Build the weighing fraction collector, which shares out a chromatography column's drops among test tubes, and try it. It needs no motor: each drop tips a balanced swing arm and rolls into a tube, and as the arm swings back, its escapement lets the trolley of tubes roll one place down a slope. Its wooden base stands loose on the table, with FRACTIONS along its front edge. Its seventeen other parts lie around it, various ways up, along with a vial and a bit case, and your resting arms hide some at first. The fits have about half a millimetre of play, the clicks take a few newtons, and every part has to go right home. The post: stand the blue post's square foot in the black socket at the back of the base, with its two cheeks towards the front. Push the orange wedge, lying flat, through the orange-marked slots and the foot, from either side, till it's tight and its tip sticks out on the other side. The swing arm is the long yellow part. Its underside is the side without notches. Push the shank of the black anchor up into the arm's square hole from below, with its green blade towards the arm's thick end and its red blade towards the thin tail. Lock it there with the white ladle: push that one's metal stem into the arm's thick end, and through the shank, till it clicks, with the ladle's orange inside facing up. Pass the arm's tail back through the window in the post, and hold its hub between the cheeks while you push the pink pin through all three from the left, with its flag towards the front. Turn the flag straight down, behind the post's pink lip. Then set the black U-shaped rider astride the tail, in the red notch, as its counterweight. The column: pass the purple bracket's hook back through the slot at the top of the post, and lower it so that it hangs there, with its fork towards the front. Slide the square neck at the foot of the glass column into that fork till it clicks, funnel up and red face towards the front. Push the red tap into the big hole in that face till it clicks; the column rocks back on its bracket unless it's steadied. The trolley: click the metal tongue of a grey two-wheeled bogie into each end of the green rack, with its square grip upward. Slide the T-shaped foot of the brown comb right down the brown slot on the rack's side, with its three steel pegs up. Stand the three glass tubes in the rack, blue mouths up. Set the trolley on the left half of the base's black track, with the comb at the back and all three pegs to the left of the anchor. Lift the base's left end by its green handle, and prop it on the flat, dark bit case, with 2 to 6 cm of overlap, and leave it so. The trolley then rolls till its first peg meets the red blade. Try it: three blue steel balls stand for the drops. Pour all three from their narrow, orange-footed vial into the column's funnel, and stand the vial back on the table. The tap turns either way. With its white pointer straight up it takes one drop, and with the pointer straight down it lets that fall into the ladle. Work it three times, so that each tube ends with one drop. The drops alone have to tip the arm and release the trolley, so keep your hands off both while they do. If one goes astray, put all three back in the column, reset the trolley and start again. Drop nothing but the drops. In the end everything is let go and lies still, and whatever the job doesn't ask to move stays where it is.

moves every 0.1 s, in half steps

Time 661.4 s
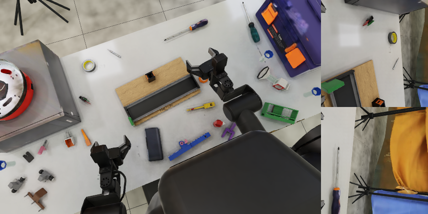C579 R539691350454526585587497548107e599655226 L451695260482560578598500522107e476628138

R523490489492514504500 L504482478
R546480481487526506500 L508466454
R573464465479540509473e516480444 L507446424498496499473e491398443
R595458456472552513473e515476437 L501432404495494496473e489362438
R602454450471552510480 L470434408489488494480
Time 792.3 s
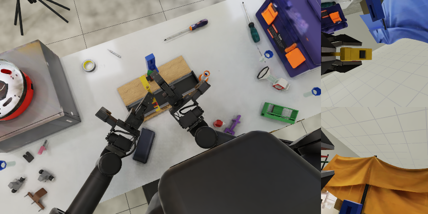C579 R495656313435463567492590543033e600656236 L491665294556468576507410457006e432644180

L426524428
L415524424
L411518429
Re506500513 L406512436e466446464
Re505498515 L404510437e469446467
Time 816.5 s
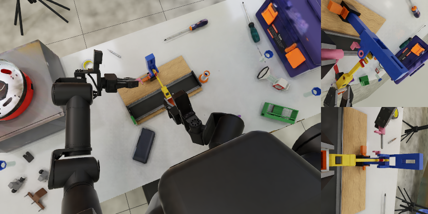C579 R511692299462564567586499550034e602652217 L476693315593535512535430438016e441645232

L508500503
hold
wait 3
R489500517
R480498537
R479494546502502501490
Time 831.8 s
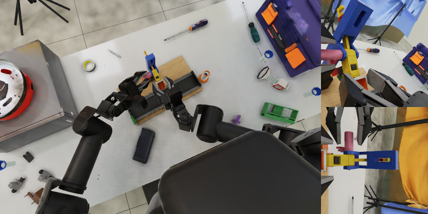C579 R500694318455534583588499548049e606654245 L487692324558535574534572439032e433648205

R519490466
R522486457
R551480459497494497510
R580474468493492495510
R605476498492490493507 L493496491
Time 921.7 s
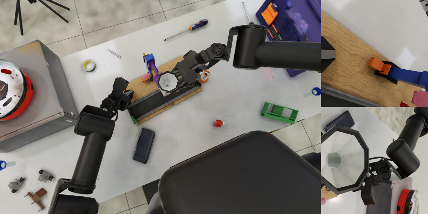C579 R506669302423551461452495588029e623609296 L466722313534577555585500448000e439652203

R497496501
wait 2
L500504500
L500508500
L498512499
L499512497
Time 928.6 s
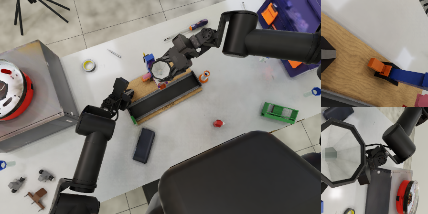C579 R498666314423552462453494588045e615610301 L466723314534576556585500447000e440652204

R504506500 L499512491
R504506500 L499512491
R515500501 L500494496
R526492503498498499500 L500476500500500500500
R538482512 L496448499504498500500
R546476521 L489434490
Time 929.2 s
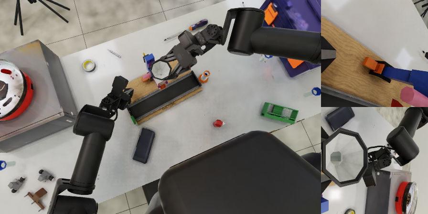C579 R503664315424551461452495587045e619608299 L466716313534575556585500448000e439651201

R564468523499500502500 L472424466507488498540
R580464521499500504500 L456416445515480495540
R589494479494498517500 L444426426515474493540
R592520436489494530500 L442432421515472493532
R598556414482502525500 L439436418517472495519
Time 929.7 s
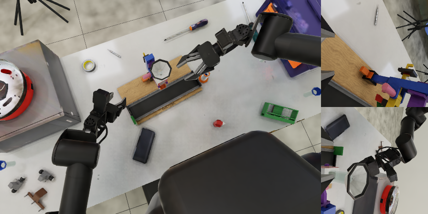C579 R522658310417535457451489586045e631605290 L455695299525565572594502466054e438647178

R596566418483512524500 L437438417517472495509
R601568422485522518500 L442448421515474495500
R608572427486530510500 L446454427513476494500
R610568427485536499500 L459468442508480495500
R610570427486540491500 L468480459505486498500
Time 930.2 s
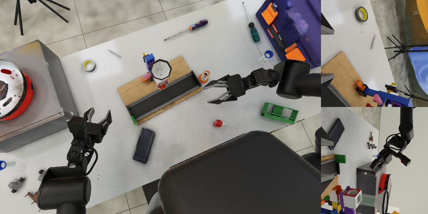C579 R546672294404520479477491597045e642604276 L443683283513554583599500485059e446639155

R608568427489540477500 L484492479503494499500
R606574426487540465500 L495500492
R601572428489538455500
R597578427489534449500
R586568436490528452500
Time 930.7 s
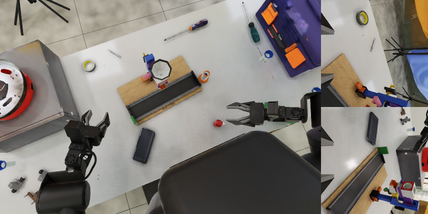C579 R571691279415552511512498599045e649590267 L442682282511553584599500486059e448638152

R578564439489524455500
R555544454491516467500
R539532463492510476500
R520516480496506488500
R510504484498502495500e497494508
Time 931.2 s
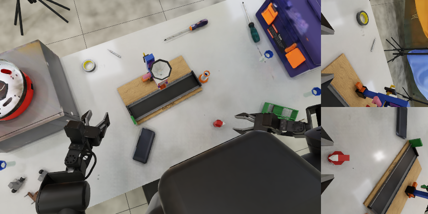C579 R581699272430570518524499597045e650584265 L441682281511553584599500487059e448638152

R507502492e497496508
R506502489
R507502492
R507502494
R506502496
R506502496
R507502494
R507502494
R507502494
R507502494
R507502494
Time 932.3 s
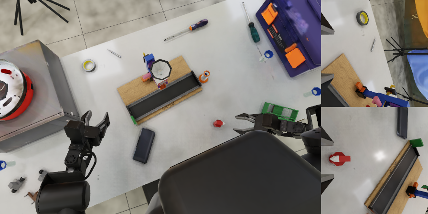C579 R581699272431570518524499597045e650584266 L441682281511553584599500487059e448638152

R504502495
R503502497
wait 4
R491512501
R480522503
R466530507499498502500
R459536513
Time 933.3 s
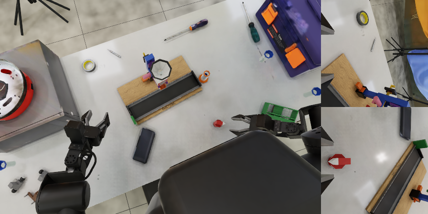C579 R579704271431571516523500597045e650588266 L441682281511553584599500487059e448638152

R461536513
R465528513
R472522511
R478514509
R481512510
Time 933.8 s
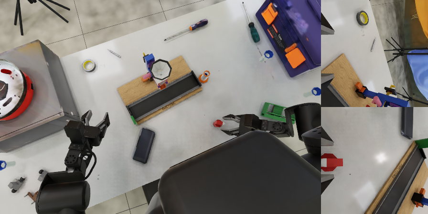C579 R571711273431571516522500597045e648597268 L441682281511553584599500487059e448638152

R483512511
R484510509
R485508507
R486508508
R486508508
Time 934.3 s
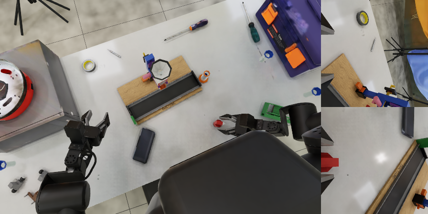C579 R569714273431571516522500597045e647601268 L441682281511553584599500487059e448638152

R486508508
R489504507500500500460
R493500506500500500460
R493496506501500503468
R496498505501500503487
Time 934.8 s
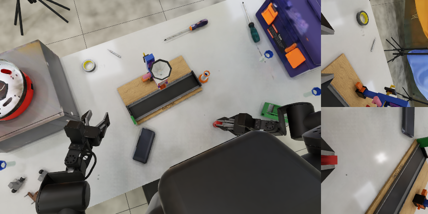C579 R568715274431571516522500597014e647602268 L441682281511553584599500487059e448638152

R497500503502500501487
R495500502500500500487
R493498502
R495498502
R495498502
R495498502
R495498502
R495498502
R495498502
R497498503
R497498503
R497498503
R497498503
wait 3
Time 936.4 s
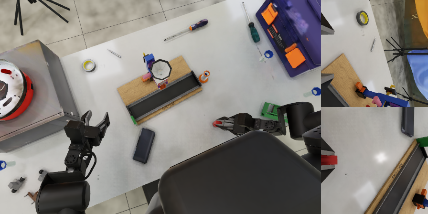C579 R567715274431571516522500597014e647601268 L441682281511553584599500487059e448637152

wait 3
R501488498 L505490504508502512500
R503478499 L512482507517506523500
R501448526501508503490 L529478508525510537485
R495424554504518506490 L532474512532512546485
R487424581507526509490 L538474512534516547489
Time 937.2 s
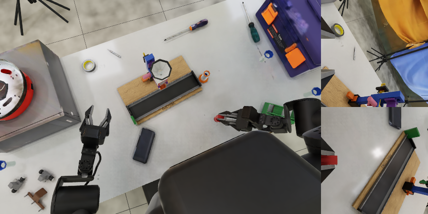C579 R566703281431568523532500595014e649594268 L445674285503534594592535484047e448635150

R484434594507530509490 L534476511533514548500
R484442603509530510490 L534476512534514547500
R483446605508532512490 L533474514534516547500
R482448606508534512490 L531476515533514548500
R482450606508532512490 L531476515534514547500
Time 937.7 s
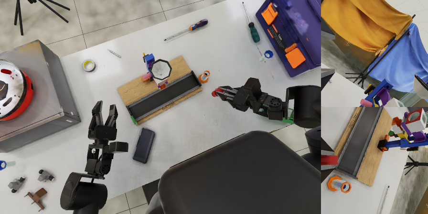C579 R562689308436560548559499581014e649590269 L453666288507504600565576493045e444636153

R483456598508530512490 L530476517536516547500
R482460589507528511490 L527478519536516547500
R485470565505520508490 L527482519536518547500
R487478546505512504490 L528482517535518549500
R494490521501506503490 L525484518535518549500
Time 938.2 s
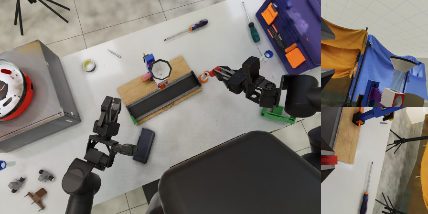C579 R559682326443553562573500568014e648593271 L462661292527478594525596516045e438640163

R497494508 L526482516535520549500
L525482518533520548500
L525482518533520550500
L527482519533520550500
L525480518531520550500
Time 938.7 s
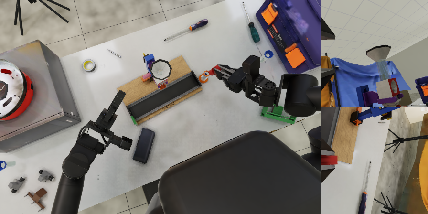C579 R559681326442553562573500568014e647593271 L469657295556471577487589543045e431641174

L525480518530522552500
L525480518529522553500
L525484518527520555500
L528484517526520556500
L528486517524518556500
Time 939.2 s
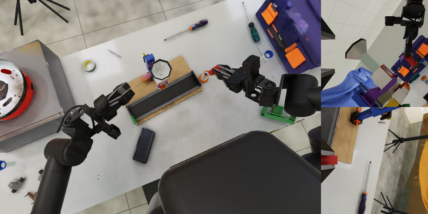C579 R559681326442553562573500568014e647593271 L476655298579487560460564565045e423638184

L528488517522518557500
L529492515520518556500
L528490517521518559500
L531494515519518558500
L530492517519516558500
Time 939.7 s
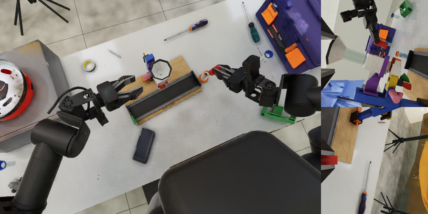C579 R559681326442553562574500568014e647593271 L484655302584527547447522582045e415632196

L527494514519514554500
L525492513516514549500
L520496509510510536500
L516492508508508524500
L508496503504504512500
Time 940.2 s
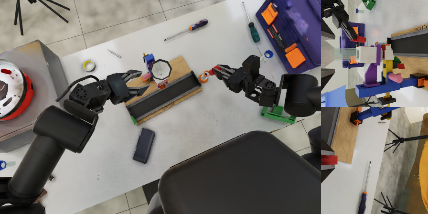C579 R559681326442553562574500568014e647593271 L488655305575549544451497587045e413628205

L504494501
hold
hold
L512508507
L522514515
L533522521
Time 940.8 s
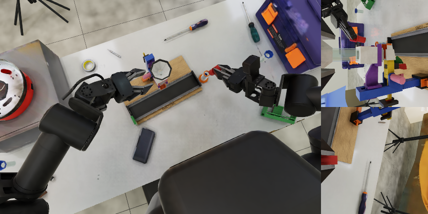C579 R559681326442553562574500568014e647593271 L492656307575549544452495588045e414630208

L537526526
L539526523
L532520518
L524516515
L517512513
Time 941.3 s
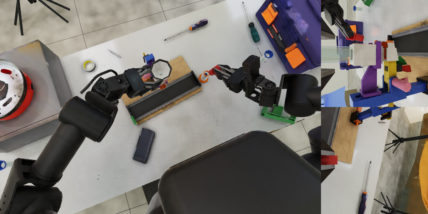C579 R559681326442553562574500568014e647593271 L499661311575549544452495588045e419635214

L514510509
L512510509
L512508509
L510506508
L508506507
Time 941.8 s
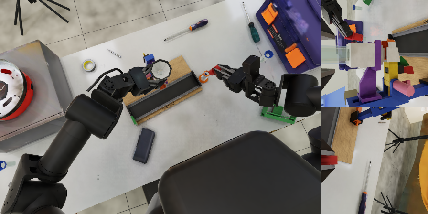C579 R559681326442553562574500568014e647593271 L503664313575549544452495588045e422637217

L505506504
L505506504
L506506507
L504502506503500499460
L501500503503500499460
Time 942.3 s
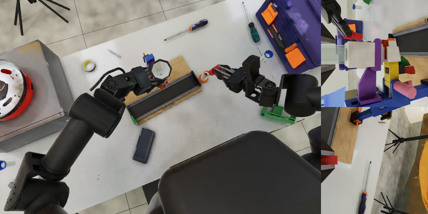C579 R559681326442553562574500568014e647593271 L504664314575549544452495588031e423637218

L500502500500500500468
L500502500500500500472
L498502499500500500472
L498502499500500500472
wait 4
R493496495505486504490
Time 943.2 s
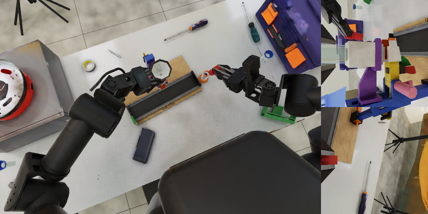C579 R558681326440552561572500570014e647593271 L504664314576548544452495588029e423637218

R486492493510474508490
R485490488518460509490
R480486484523448513490
R481490487524446511490
R481490489526448512490
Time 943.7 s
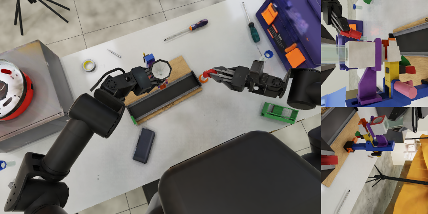C579 R553678321416537539540494591014e647596272 L504664314576548544452495588029e423637218

R477484492527448512490
R477486492528446510490
R476486495530448511490
R474486497531448509490
R472486494531448507490
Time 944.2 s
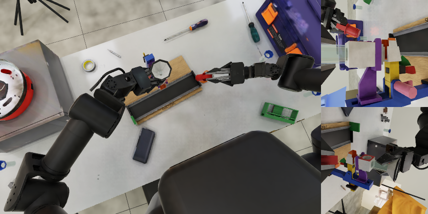C579 R546674315403522494487469594014e638610278 L504664314576548544452495588029e423637218

R474484497533450508490
R472488494536450507490
R472492494538452507490e439550533
R470492495543454505490e441542532
R470494495545458504490
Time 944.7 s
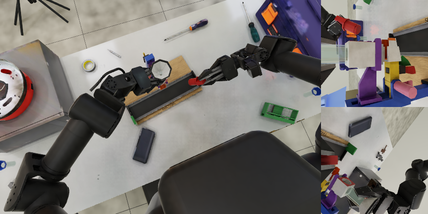C579 R540674310412525459453443567014e626621286 L504664314576548544452495588029e423637218

R469490497546460502490
R468492495549462499490
R466490494552466498490
R465486491554468499490
R464486489556472497490
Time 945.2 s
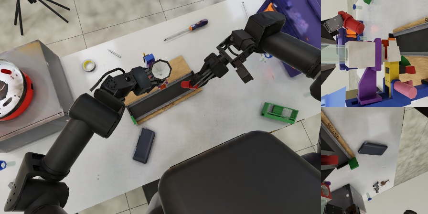C579 R533674306433553449434426510014e619621292 L504664314576548544452495588029e423637218

R464486489558476498490
R471488487559482496490
R471490485560486494490
R475492480560490492490
R478496479561494491490
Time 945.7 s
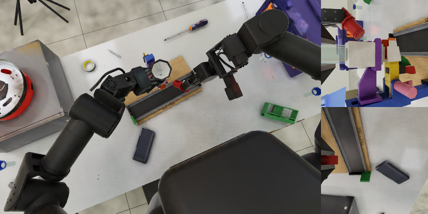C579 R525674304443580479430440462014e626619288 L504664314576548544452495588029e423637218

R482498479562500489490
R483498477561504491490e525514462
R488498474558510492490e518526458
R489500472554516492490
R484504468552516491490
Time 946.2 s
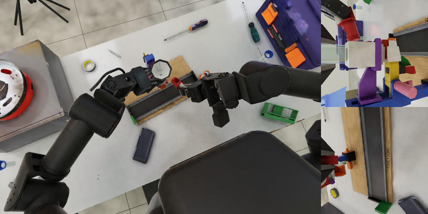C579 R523675303455582534419478445014e629625278 L504664314576548544452495588029e423637218

R478508466551516493490
R466514464544516495490
R456522463536514494490
R453522472520508497490
R455524477506502500490
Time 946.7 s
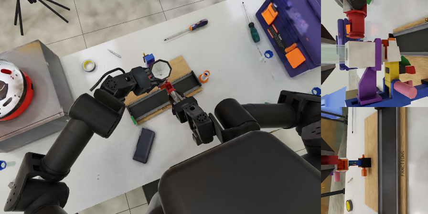C579 R514678298465567565412500452014e617642268 L504664314576548544452495588029e423637218

R477512494
R492504497
hold
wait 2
R499496502
R499494502504500501490
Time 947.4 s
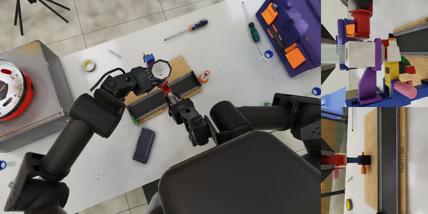C579 R512679297465566566412501452014e615645268 L504664314576548544452495588029e423637218

R497492503
R498494499504500501490
R497494501
R496498500
R497498503
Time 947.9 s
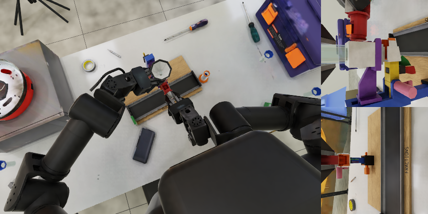C579 R511678298465565568412502453014e614645268 L504664314576548544452495588029e423637218

R496498505
R497498508
R497498508
R497500508
R495498507
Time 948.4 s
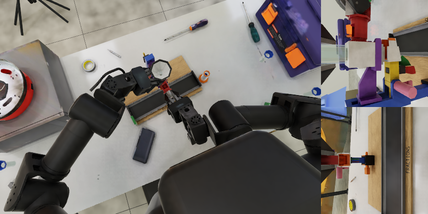C579 R510678299465565568412502452014e614645268 L504664314576548544452495588029e423637218

R497498508
R497498508
R497498508
R495498507
R494498511
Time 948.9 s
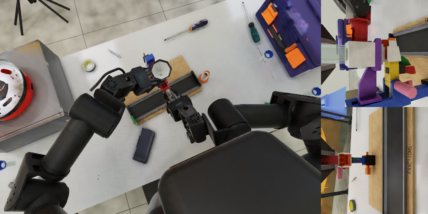C579 R510678300465565568412502452014e613645269 L504664314576548544452495588029e423637218

R493496512
R497496509
R500500500
hold
hold
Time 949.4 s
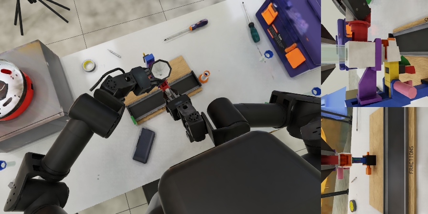C579 R509678301465565568412502452014e612645269 L504664314575548544452495588029e423637218

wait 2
R499500502
R499498504
R498498506
R497498508
R494498511
R493498512
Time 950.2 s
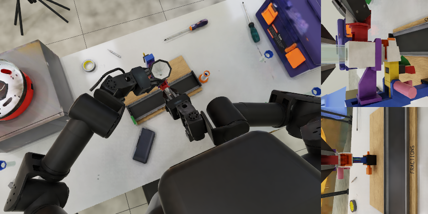C579 R509678302465565568412501452014e612645270 L504664314575548544452495588029e423637218

R493498514
R493498514
R493498514
R493498514
R493498512
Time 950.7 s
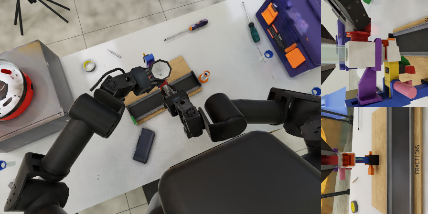C579 R507678304464565568412501452014e610645271 L504664314575548544452495588029e423637218

R494498511
R495500509
R495500507
R495500507
R495498509
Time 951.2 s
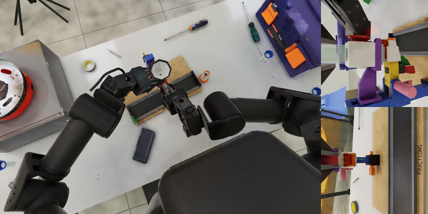C579 R507678306465565568412502452014e610645272 L504664315575549544452494588029e423637218

R494498511
R494500511
R494500511
R494500511
R500500500
